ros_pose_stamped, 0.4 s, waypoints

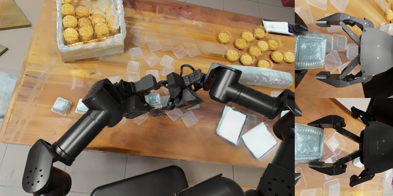R 451 -155 118, 13 70 -71, 98 -18 0, 89. L 457 -125 120, -12 -70 -71, -99 17 0, 63. Camera 204 145 990, 28 -28 -92, -39 -91 16
right_pose: {position: {x: 0.4509, y: -0.1553, z: 0.1178}, orientation: {x: -0.708, y: -0.593, z: -0.295, w: 0.245}}
right_gripper: {position: 0.0889}
left_pose: {position: {x: 0.4566, y: -0.1245, z: 0.1196}, orientation: {x: 0.595, y: -0.706, z: 0.246, w: 0.293}}
left_gripper: {position: 0.0626}

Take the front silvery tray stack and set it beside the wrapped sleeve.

right_pose: {position: {x: 0.4505, y: -0.1556, z: 0.1171}, orientation: {x: -0.709, y: -0.592, z: -0.294, w: 0.246}}
right_gripper: {position: 0.0225}
left_pose: {position: {x: 0.4579, y: -0.1237, z: 0.1187}, orientation: {x: 0.596, y: -0.707, z: 0.246, w: 0.291}}
left_gripper: {position: 0.0217}
